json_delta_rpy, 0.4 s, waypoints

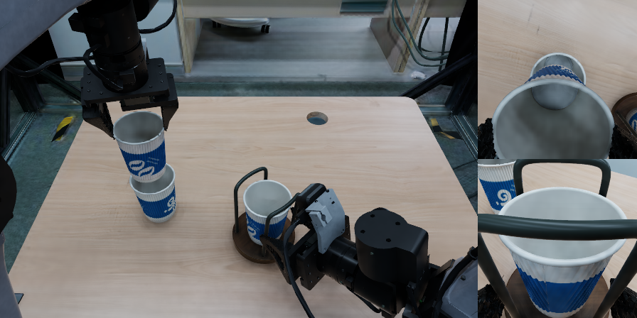R 279 24 67, 68 67 -30, 70 -71 1, 71. L 357 237 207, 13 4 -99, 24 -97 -1, 73. Camera -55 86 554, 70 1 -71, 1 -100 0

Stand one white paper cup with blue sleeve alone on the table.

{"right": {"position": {"x": 0.1, "y": 0.0, "z": -0.2}, "grip": 0.59}, "left": {"position": {"x": -94.4, "y": -1.1, "z": 6.1}, "rotation": {"roll": -0.4, "pitch": -0.6, "yaw": 1.7}, "grip": 0.74}}
